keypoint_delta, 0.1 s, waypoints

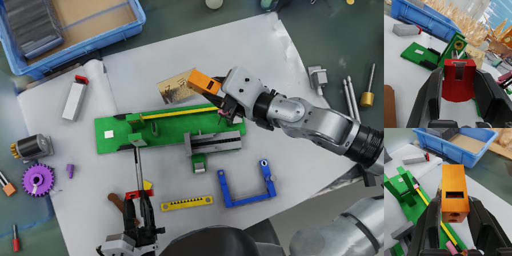R 37 647 192, -77 47 43, 49 1 87, 26. L -112 723 -11, -14 4 99, 86 -49 14, 32. Camera 824, 0 98 18, 100 0 0

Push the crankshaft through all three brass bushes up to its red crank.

R487501496511500518486500474 L500497501475507496530477506
